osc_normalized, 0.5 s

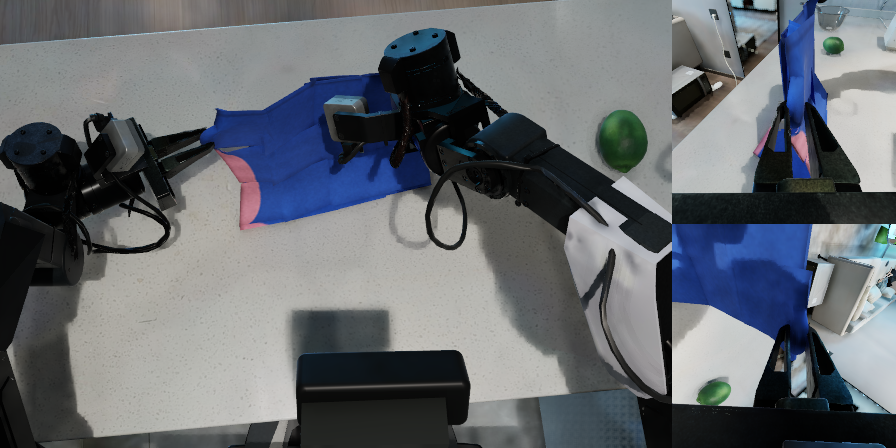R 503 -55 252, 69 13 -71, 69 14 71, 12. L 448 179 212, 44 -89 -13, -89 -45 -1, 12. Camera 141 30 1014, 25 0 -97, -1 -100 0

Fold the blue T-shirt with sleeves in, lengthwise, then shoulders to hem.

[-0.379, -0.080, 0.042, -0.034, 0.131, -0.002, 1.00, -0.346, -0.070, 0.037, 0.038, -0.140, -0.280, 1.00]
